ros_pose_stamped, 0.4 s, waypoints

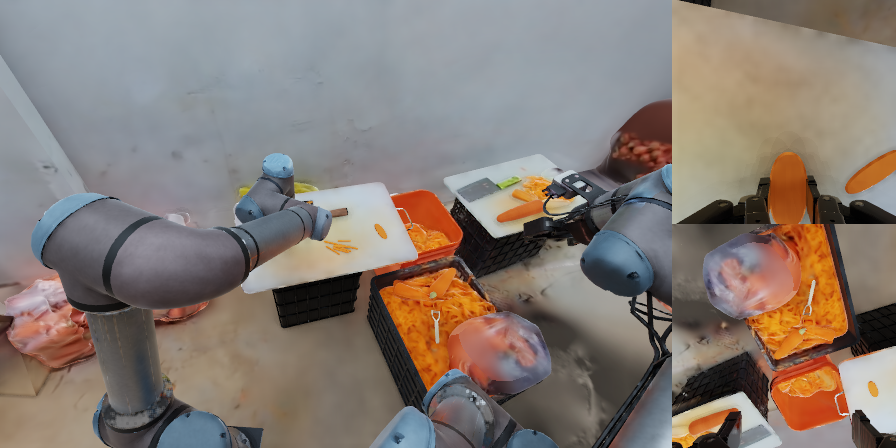R 374 -362 786, 47 3 -88, 1 100 4, 88. L 591 238 474, 7 3 -100, -48 88 -1, 32. Camera -112 73 1326, 67 1 -74, 5 -100 3
right_pose: {position: {x: 0.3739, y: -0.3618, z: 0.7857}, orientation: {x: 0.010, y: 0.970, z: 0.018, w: 0.240}}
right_gripper: {position: 0.0876}
left_pose: {position: {x: 0.5906, y: 0.2376, z: 0.4743}, orientation: {x: -0.247, y: 0.968, z: 0.005, w: 0.035}}
left_gripper: {position: 0.0316}

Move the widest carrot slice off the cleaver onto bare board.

left_pose: {position: {x: 0.5886, y: 0.2376, z: 0.4603}, orientation: {x: -0.238, y: 0.971, z: 0.006, w: 0.034}}
left_gripper: {position: 0.0000}
